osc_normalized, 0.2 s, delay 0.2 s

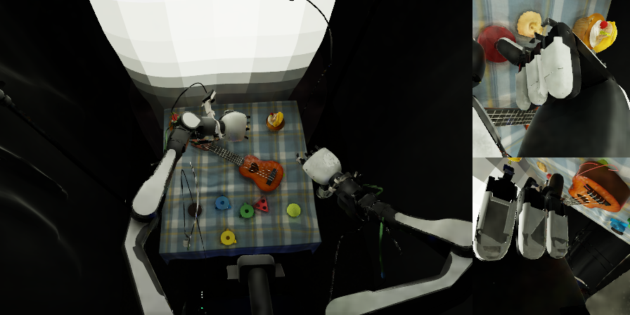R 403 -220 67, 2 42 -91, -87 -44 -22, 93, tips 37 135 71, 40 13 87, 26 79 3, 39 82 -12, 57 74 -22. L 604 48 31, 23 20 -95, 6 -98 -19, 14, tips 24 -92 78, 24 -55 82, 19 -76 14, 35 -76 4, 52 -75 -7. Camera 71 33 1095, 37 -2 -93, -6 -100 -1

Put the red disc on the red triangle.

[0.000, 0.000, 0.000, 0.000, 0.000, 0.000, -1.00, 0.000, 0.000, 0.000, 0.000, 0.000, 0.000, 0.000, 0.000, 0.000, 0.000, 0.000, 0.000, 0.000, 0.000, 0.000, -0.029, -0.025, -0.016, -0.008, -0.001, 0.000, 0.77, 0.000, 0.000, 0.000, 0.000, 0.000, 0.000, 0.000, 0.000, 0.000, 0.000, 0.000, 0.000, 0.000, 0.000, 0.000]
